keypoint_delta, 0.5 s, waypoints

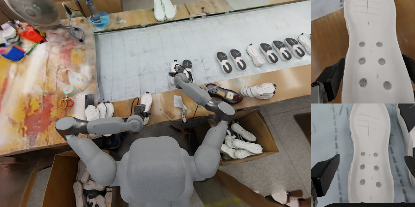R 177 1089 717, 4 76 65, 100 1 -7, 90. L -92 1033 344, 8 86 50, 99 -1 -14, 75. Camera 1119, 0 93 37, 100 0 0

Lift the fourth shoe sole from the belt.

R501555505540503496464501502 L500502499513500500481498504
